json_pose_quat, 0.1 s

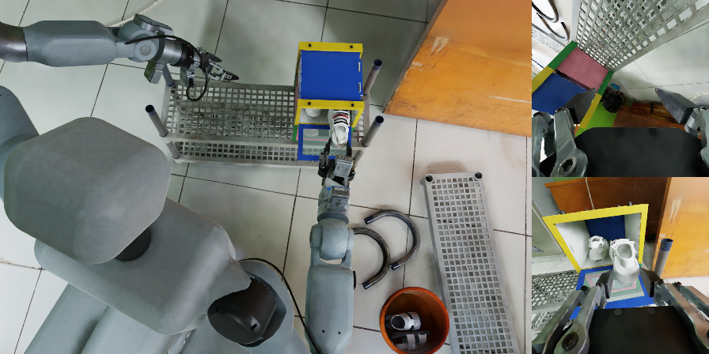R 476 -221 411, 90 29 -32, 30 -95 -3, 46. L 546 152 388, 45 -54 -71, 43 83 -36, 99. Camera 1 -248 1521, 26 13 -96, 46 -89 0
{"right": {"position": [0.476, -0.221, 0.411], "rotation": [0.100, -0.805, -0.115, -0.574], "gripper": 0.046}, "left": {"position": [0.546, 0.152, 0.388], "rotation": [0.292, 0.159, 0.910, -0.247], "gripper": 0.099}}

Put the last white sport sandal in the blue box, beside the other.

{"right": {"position": [0.504, -0.208, 0.415], "rotation": [0.089, -0.821, -0.122, -0.550], "gripper": 0.000}, "left": {"gripper": 0.100}}
